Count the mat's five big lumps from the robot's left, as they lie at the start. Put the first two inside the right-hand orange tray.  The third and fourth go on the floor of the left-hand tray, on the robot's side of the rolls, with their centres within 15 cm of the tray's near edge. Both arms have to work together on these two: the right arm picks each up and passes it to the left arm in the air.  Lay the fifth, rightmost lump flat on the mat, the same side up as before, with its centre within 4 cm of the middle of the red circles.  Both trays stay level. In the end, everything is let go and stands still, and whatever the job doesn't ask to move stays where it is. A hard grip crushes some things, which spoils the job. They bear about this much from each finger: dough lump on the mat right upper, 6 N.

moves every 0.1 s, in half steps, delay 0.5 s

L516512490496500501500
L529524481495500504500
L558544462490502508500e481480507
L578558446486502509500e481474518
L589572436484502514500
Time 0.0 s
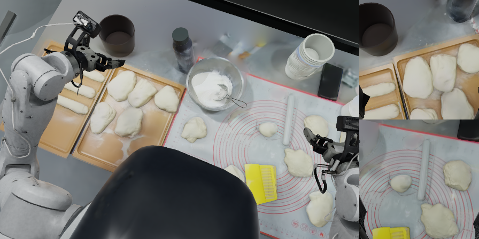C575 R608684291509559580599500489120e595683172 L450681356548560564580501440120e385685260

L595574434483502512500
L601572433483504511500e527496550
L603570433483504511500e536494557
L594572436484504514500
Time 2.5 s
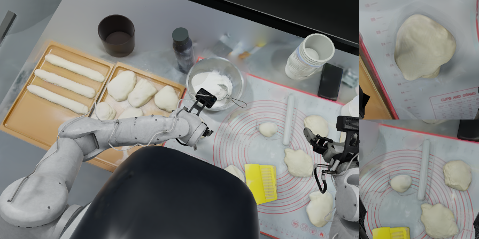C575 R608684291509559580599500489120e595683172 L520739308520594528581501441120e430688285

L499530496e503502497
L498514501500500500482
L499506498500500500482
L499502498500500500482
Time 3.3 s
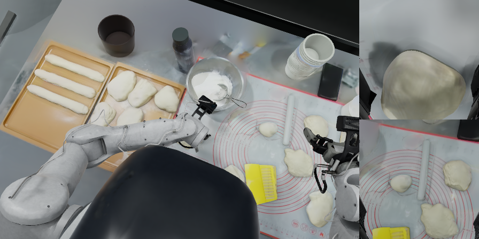C575 R608684291509559580599500489120e595683172 L520755307516596525580502440097e433691281

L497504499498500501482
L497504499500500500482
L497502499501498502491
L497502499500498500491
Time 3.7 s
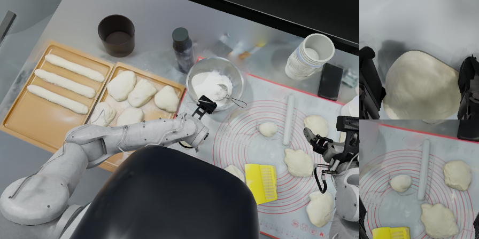C575 R608684291509559580599500489120e595683172 L521755308516595525580502440078e433691281

L497504499498500501491
hold
hold
hold
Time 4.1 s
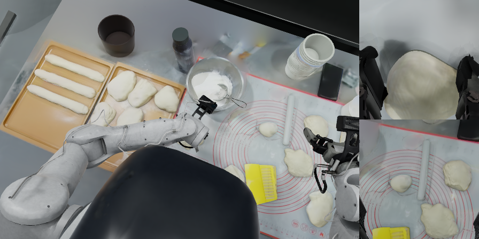C575 R608684291509559580599500489120e595683172 L521755308516596525580502440076e433691281

hold
L499492498
L500482500
L492458496500504500490
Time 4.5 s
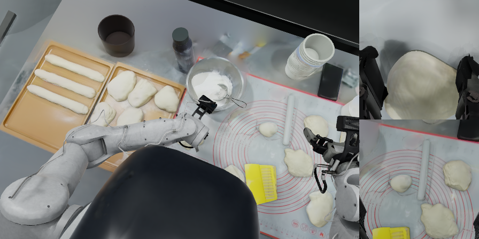C575 R608684291509559580599500489120e595683172 L521755308516596525580502440076e433691281

L489438498502506499460
L451444484503520497460
L418460468503534497460
L386484456500542500460e367466508
L385492452500544500472e362452501
L500500500500500500487
